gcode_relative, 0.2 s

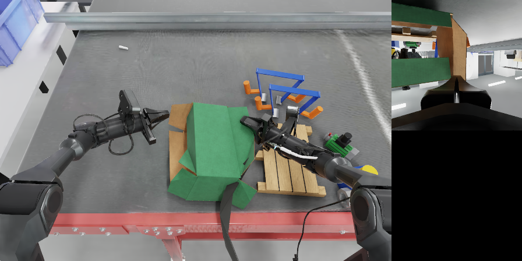R 426 -198 146, 73 66 -16, 0 24 97, 3. L 483 39 145, 36 -92 -18, 93 36 2, 0. Camera 0 -9 746, 57 -5 -82, -10 -99 -1

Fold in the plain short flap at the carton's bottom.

T1 G91 G1 X0.0 Y0.0 Z0.0 A0.0 B0.0 C0.0 S0.0
T2 G91 G1 X34.4 Y-7.9 Z-4.6 A0.3 B-0.2 C1.2 S0.0
